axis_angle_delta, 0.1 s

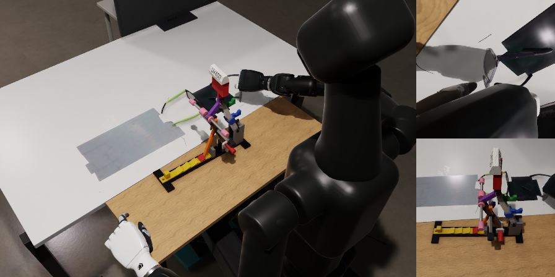R 619 -256 51, 51 -20 -83, 58 80 17, 26, tips -31 85 170, -32 134 177, -33 99 117, -52 101 114, -69 103 109. L 277 397 162, 78 -40 -49, 63 45 64, 31, tips -7 85 173, -7 137 185, 6 98 122, 25 101 123, 44 103 122. Camera -267 552 1054, 55 -39 -74, -58 -81 0

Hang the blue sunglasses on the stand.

right position: 0.2 0.3 -0.3; rotation: 0.91 0.38 -0.13 0.8; gripper: 2.6; thumb: 0.0 0.1 0.0; index: 0.0 -0.1 0.0; middle: 0.0 0.0 0.0
left position: 0.0 0.0 0.0; rotation: -0.44 0.40 -0.80 0.1; gripper: 3.3; thumb: 0.0 0.0 0.0; index: 0.0 0.0 0.0
